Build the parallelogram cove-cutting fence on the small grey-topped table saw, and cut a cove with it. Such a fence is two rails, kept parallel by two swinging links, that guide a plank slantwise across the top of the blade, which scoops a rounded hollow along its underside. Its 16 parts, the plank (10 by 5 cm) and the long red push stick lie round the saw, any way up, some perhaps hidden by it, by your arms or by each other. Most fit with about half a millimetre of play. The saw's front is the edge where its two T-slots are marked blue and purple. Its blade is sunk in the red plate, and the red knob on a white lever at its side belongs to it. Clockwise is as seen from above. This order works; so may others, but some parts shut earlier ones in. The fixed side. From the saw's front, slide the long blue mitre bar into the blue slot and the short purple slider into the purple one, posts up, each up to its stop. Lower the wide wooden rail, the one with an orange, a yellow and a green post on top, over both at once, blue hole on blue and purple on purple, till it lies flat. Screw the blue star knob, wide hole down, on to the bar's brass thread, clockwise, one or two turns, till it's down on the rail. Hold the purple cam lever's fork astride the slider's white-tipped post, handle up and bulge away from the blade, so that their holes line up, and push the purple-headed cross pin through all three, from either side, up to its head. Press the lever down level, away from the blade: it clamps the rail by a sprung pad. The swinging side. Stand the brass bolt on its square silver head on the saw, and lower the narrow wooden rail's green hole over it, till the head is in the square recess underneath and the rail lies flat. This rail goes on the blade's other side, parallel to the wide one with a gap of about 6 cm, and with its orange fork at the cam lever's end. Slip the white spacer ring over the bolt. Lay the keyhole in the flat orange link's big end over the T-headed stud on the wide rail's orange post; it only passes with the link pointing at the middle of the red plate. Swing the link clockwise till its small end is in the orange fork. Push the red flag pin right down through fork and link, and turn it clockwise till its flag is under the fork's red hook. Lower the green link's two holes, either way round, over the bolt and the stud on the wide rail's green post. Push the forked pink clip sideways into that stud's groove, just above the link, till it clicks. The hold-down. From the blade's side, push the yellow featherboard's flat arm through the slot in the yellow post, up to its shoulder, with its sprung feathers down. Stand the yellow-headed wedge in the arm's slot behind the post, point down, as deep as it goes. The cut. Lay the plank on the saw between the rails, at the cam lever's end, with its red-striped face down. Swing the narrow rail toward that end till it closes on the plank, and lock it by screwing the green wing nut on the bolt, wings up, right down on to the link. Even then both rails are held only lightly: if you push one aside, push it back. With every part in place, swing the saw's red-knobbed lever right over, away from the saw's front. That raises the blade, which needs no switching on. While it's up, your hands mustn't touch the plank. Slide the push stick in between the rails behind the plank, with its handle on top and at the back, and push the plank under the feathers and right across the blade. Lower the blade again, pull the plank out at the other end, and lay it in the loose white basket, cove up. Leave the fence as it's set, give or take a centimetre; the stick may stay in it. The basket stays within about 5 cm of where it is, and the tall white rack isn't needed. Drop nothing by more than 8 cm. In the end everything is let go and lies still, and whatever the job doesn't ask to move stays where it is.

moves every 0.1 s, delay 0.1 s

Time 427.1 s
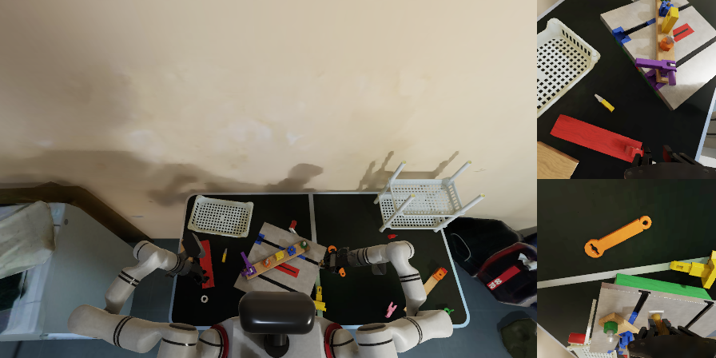C559 R552798327440580505490499400013e614740273 L441797315533594502551483416023e388718268

R476497493500481501490
R477499494500481501490
R481503494500481502490
R483505495500481503490
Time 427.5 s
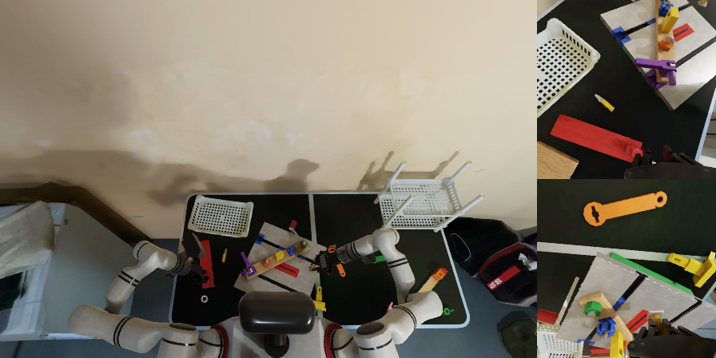C559 R543798324441580489518499402013e609739284 L441797315533594502551483416023e388718268

R488509496499482503490
R491509498499484503490
R495507498499489502490
R497506499499495501490
